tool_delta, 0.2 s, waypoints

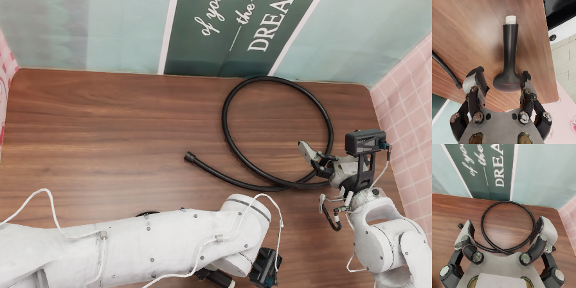R 402 656 344, -25 25 94, 97 -1 26, 120. L 180 792 115, 5 100 1, -44 3 -90, 71. Camera 871, 23 89 41, 97 -25 0

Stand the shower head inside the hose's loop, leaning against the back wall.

L498509503498498505499
